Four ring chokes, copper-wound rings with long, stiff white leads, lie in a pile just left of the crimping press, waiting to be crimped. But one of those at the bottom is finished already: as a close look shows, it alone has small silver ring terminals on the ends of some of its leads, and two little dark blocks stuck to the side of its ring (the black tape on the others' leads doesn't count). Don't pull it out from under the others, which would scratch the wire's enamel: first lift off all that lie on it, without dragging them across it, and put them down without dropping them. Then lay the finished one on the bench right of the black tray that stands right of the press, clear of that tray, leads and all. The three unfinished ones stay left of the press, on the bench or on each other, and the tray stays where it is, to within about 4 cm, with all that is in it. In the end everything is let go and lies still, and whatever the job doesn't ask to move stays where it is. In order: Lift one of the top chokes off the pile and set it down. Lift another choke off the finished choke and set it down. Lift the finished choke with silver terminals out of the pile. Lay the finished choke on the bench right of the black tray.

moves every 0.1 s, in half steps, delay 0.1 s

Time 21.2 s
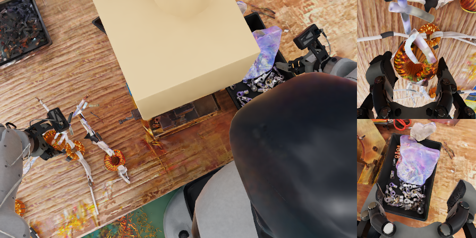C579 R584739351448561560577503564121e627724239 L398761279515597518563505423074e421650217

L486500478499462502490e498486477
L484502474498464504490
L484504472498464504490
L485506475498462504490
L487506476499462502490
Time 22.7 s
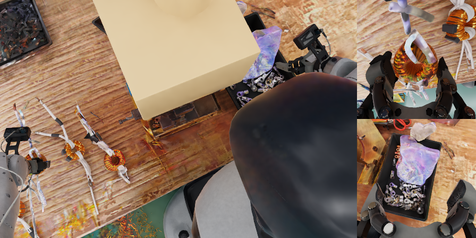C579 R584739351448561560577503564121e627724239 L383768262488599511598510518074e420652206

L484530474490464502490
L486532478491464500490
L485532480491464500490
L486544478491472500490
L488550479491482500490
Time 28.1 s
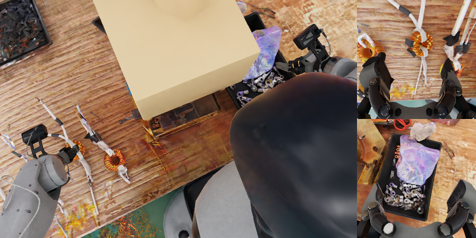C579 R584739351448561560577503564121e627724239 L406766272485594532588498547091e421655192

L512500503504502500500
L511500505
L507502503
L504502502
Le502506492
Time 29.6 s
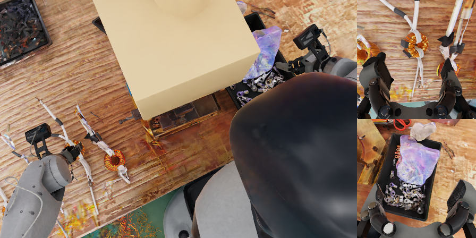C579 R584739351448561560577503564121e627724239 L408766274485593534589497546091e422657192

L502552496502488501500
L503568493497486501500
L503570495496486500500
L500568504498492499500
L493564510
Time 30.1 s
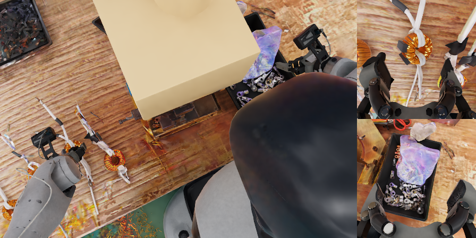C579 R584739351448561560577503564121e627724239 L408781274481592533583498555091e421662201

L492550512
L493540510
L496526509e505524513
L496518505e504518506
L496508503500500500460
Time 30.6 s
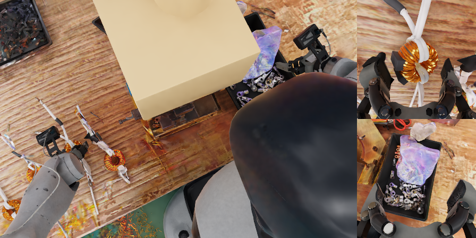C579 R584739351448561560577503564121e627724239 L407790276481593533583498555091e421667208

L499502502500500500460
L501500503500500500460
L498500499500500500460
L498500499500500500460
L498500499500500500460
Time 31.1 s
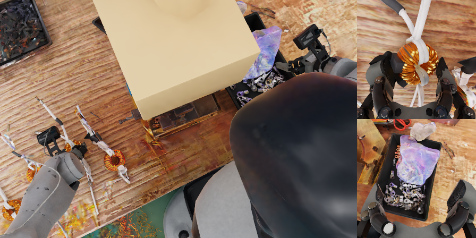C579 R584739351448561560577503564121e627724239 L407790277481593533583498555073e421668208

L498490499
L498480499
L498462504
L497446512
L497422514
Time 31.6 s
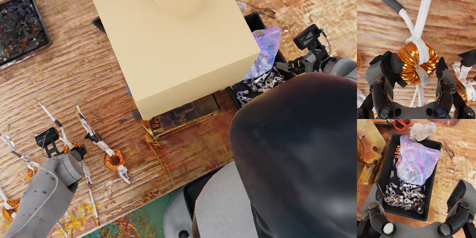C579 R584739351448561560577503564121e627724239 L407785275481593531583498555074e421664203

L497402514
L498392519
L496390518
L496428518505500503490
L497468521505500503490
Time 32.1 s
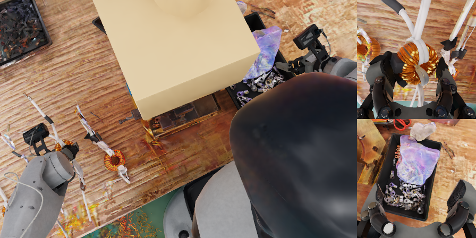C579 R584739351448561560577503564121e627724239 L407764275481593531583499556074e421658193

L501490512e500508496
L499492511e501508494
L497492510
L498494508
L498494508
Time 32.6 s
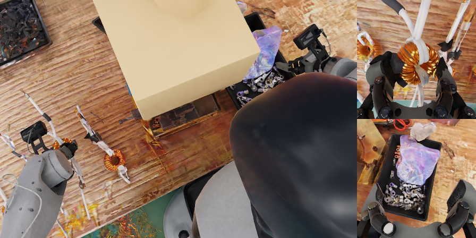C579 R584739351448561560577503564121e627724239 L407764275481593531583499555074e422658191

L500496504
hold
hold
hold
hold
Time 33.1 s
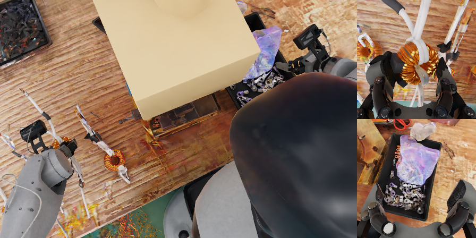C579 R584739351448561560577503564121e627724239 L407763276481593532583498555074e422658191

L502496483500516500490
L504492464499534497490
L500492453499536497490
L499490455500536500490
L503490457498536499490
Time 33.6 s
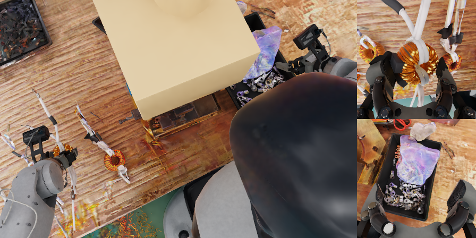C579 R584739351448561560577503564121e627724239 L408762269490593535594497534074e424657184

L506492456499536497490
L505492458499536497490
L503494457498536499490
L505494462501536498490
L508492466501536498490
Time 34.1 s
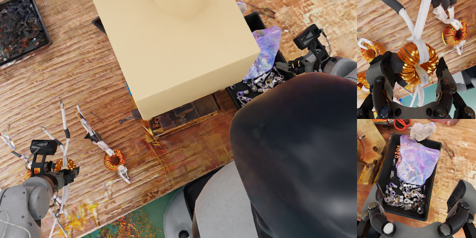C579 R584739351448561560577503564121e627724239 L411760258505594535600495498074e427656175

L510494465500536500490
L512494466501536498490
L519496460498536499490
L524500456497536501490
L534502457498536499490
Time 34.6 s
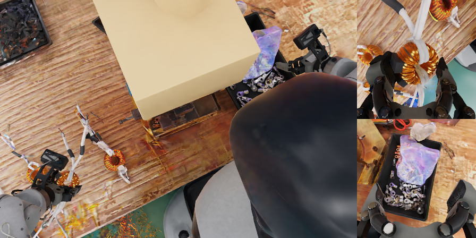C579 R584739351448561560577503564121e627724239 L415759247518594529591495459074e430655169

L539504457498536499490
L542506458497538501490
L547508458497538501490e506484492
L553510464498538499490e504484497
L553510464496538498490
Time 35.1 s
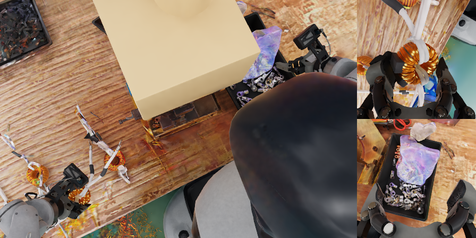C579 R584739351448561560577503564121e627724239 L425760237525595519571496430073e432654166

L555510469496538498490
L556510476496538500490
L566512483496534498490
L574514489497532496490
L579512498499520497490
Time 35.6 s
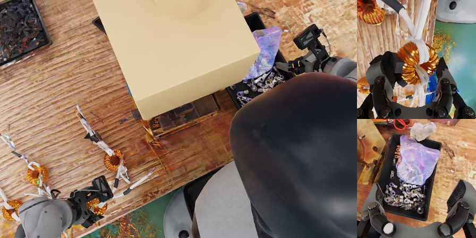C579 R584739351448561560577503564121e627724239 L439763231528596508544494411073e432653167

L578512509499506497490
L582512511498502495490e485500526
L560508505498504495490
L557506510498504495490
L561510521
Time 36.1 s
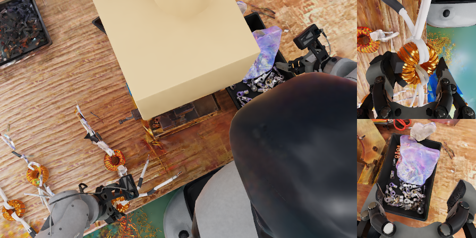C579 R584739351448561560577503564121e627724239 L454765235529596507541494409073e429654172

L577508529500504496490
L557506515
L556506514
L562510519499502497490
L579510525498504495490
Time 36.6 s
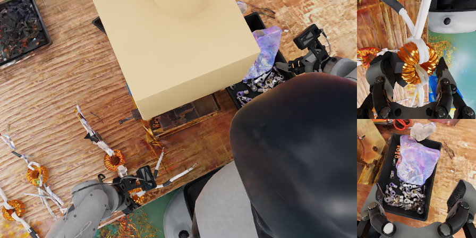C579 R584739351448561560577503564121e627724239 L466767241529595507540495408073e425658179

L556506514498504495490
L556506514500504496490
L564510520
L580508523498504495490
L556506512497504496490
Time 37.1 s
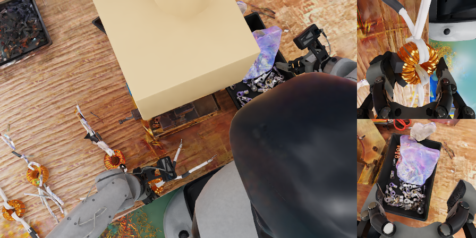C579 R584739351448561560577503564121e627724239 L481769249530595508538495408073e422665191

L554506513497504496490e501538534
L561508521e505546545
L576508526500504496490
L553506515
L553506515
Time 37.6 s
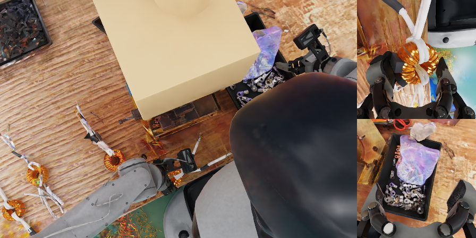C579 R584739351448561560577503564121e627724239 L495771255532595507536495407073e423674204

L560508523499502497490
L575506525498504495490
L550506516
L549512517499504497490
L558518523e530548543
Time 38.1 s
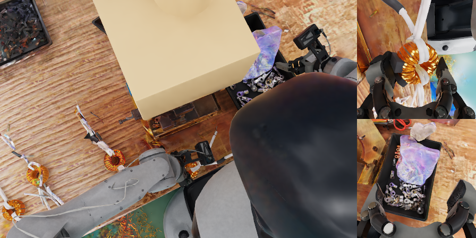C579 R584739351448561560577503564121e627724239 L507773261533594506534494406073e426683217

L571518528e537554547
L550512516499502497490
L536528513
L529546518501502498490
L530548517
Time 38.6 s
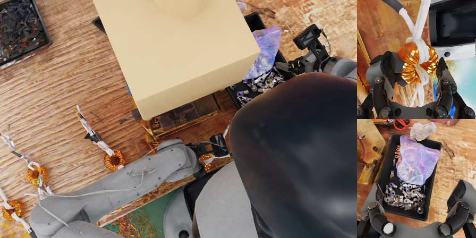C579 R584739351448561560577503564121e627724239 L519778268533594507533495406073e433692226

L527540509
L519524502
L509520500501502498490
L503522499
L502524496
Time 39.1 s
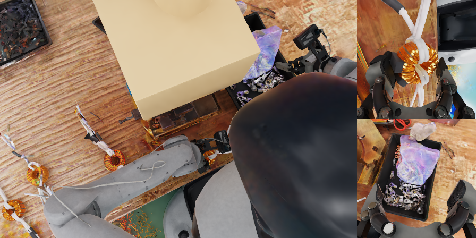C579 R584739351448561560577503564121e627724239 L522786272534594508532496405073e438696230

L506518496
L506514496
L504514495
L504514495
L505512494
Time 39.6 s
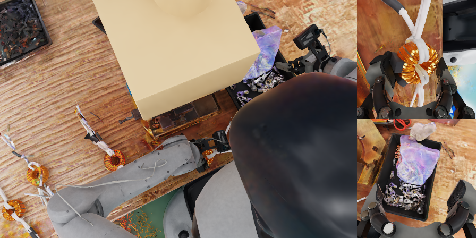C579 R584739351448561560577503564121e627724239 L521790272534594508532496405073e439698230

L505512494e504510491
L505508494e504510491
L506502496
L504502495
L504502495
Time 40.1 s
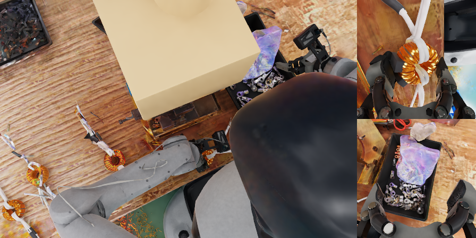C579 R584739351448561560577503564121e627724239 L521792272534594508532496405073e440699229

L504502495
L504500495
L504500495
L504502495
L504502495
R493510472497488496479 L504500495501500498523
R486520442496474494479 L504500495501500498523
R491520449496478494486 L503502495500500500519
R494516457496482494500 L492474494
R491514455496480494500 L486444493
